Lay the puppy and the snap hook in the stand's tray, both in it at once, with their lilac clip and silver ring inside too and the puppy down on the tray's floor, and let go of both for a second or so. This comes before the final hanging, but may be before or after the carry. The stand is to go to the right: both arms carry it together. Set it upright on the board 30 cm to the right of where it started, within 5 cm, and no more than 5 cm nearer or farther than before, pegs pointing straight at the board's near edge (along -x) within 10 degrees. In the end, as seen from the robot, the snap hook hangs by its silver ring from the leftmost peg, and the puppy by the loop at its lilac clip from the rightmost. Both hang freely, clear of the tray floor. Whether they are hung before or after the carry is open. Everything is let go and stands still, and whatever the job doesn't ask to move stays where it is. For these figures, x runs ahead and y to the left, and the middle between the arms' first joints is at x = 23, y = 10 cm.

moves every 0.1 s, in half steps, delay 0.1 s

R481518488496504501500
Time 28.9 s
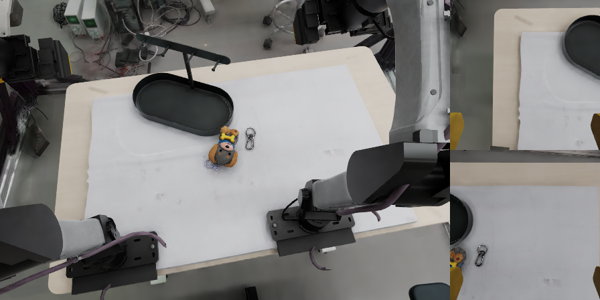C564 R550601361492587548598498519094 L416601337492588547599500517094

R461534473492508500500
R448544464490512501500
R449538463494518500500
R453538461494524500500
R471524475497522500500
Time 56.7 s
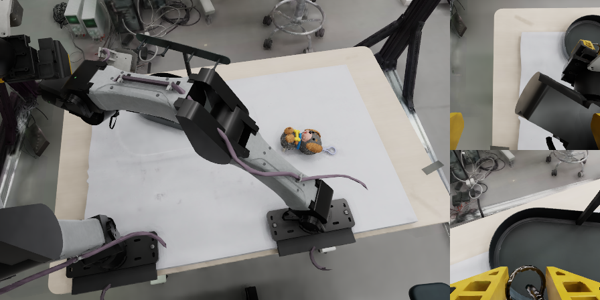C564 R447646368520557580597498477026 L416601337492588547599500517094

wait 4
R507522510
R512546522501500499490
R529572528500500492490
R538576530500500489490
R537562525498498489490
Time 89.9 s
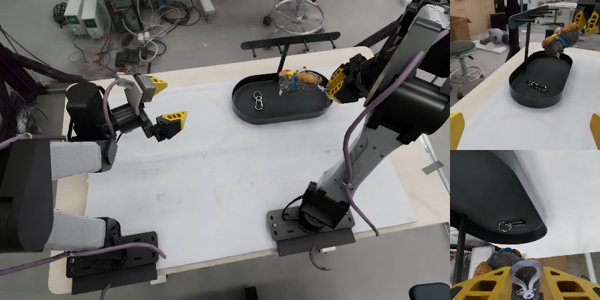C564 R565646362437577509482497402019 L473637351584511553553499415093

R491498549505506509490
R491496541504506507490
R494494535505504506490
R495492530505504506490
R496494528505504506490
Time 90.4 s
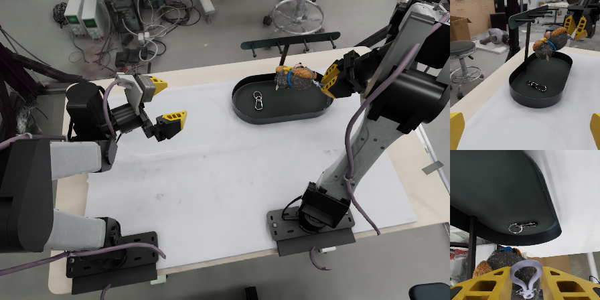C564 R564649368435576509482496402019 L473637351584511553553499415093

R496494528507504505490
R496494528507504505490
R496494525506502503490
R496490523504504504490
R498486521506504503490
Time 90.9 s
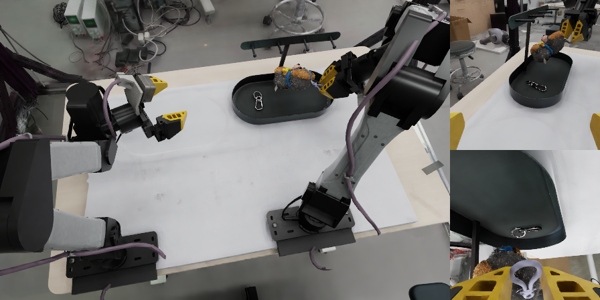C564 R564652369435575509482496402019 L473637351584511553553499415093

R498482521506504503490
R498480518506504503490
R498482518506504503490
R497482517506504503490
R497484514504504504490
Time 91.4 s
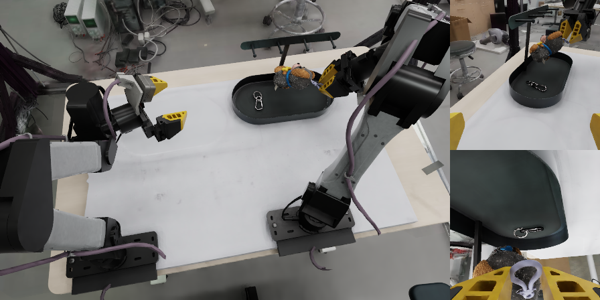C564 R564652371435575510482497402019 L473637351584511553553499415093

R497488508
R498492504
hold
hold
hold
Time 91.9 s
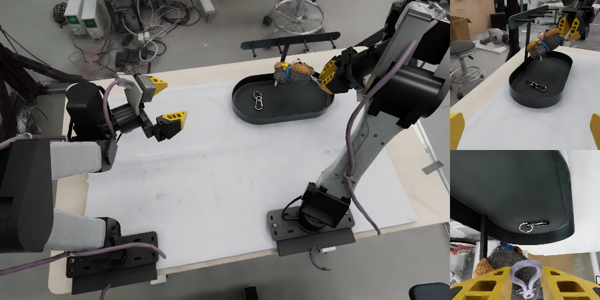C564 R564651372434574512481499402019 L473637351584511553553499415093

hold
hold
R500518511499492499490
R502534523500482497490
R502552531500476494490
R500560530500472489490
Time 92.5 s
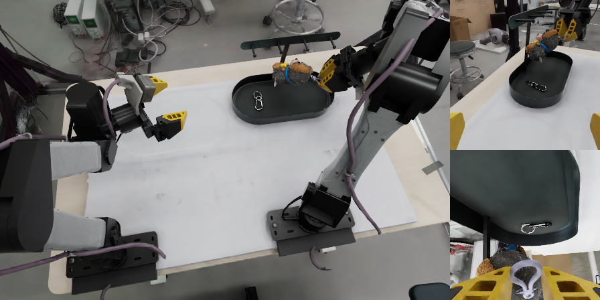C564 R564653375433573509484497401019 L473637351584511553553499415093

R502560526502474482490
R506558524502476476490
R509556516501482472490
R511556512500486470490
R511554503497492470490
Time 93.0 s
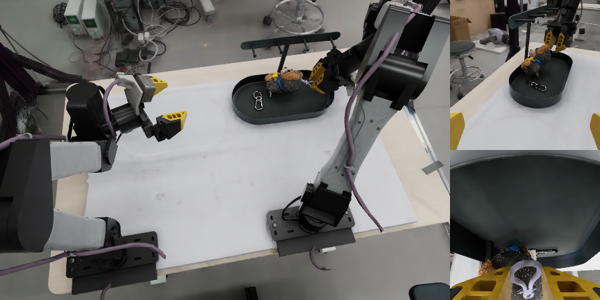C564 R562663381439579502497500400019 L473637351584511553553499415093

R509558495493496469490
R503560486488498470490
R502556482487500471490
R505540482489502480490
R509526481491502487490
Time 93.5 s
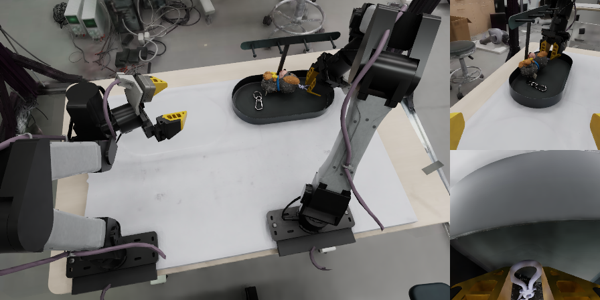C564 R562671384452588501500501400019 L473637351584511553553499415093

R511516482493502490490
R509514483495500491490
R508514485495500491517
R508512485496500493517
R506508489497500494512
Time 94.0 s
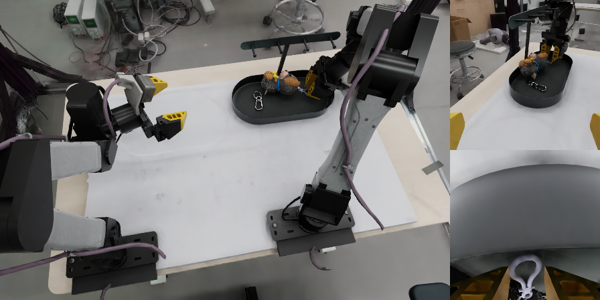C564 R563673383455589499499499400029 L473637351584511553553499415093

R505502493
R504496499
R501494501
R506480503501506499500
R510468502502512496500
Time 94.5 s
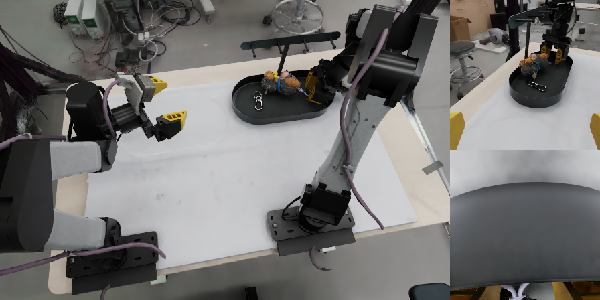C564 R563675381457590497499497400035 L473637351584511553553499415093

R513460505502516496500
R513456505503518497500
R510470502501514499500
R508480500500510500500
R507488499500506500500
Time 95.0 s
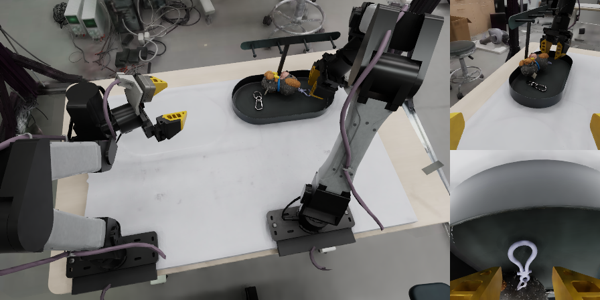C564 R564669382459591502492499400035 L473637351584511553553499415093

R507492499
R507492499
R507492499
R507492499
R506494500
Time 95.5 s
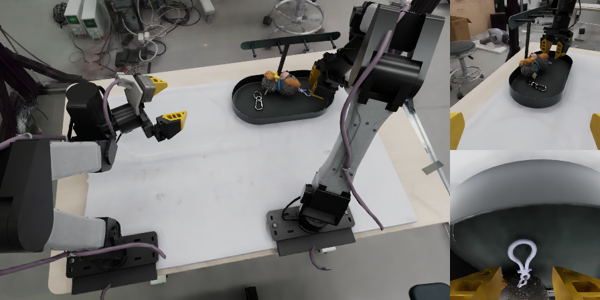C564 R564669382459591502491498400035 L473637351584511553553499415093

R503496500
R501498501
hold
R491506505500496503500
R486514508500492503500
R480518511500490503500
R477522510501488504500
R480522511501490504500
R480528508498490504500
R481534506498492504500
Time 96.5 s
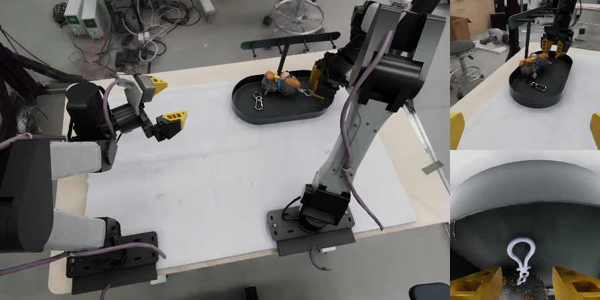C564 R564669382459591502491498400035 L473637351584511553553499415093

R481540506498492504500
R481544504497492506500
R479544498494492505500
R478542493493492507500
R478538493493492507500
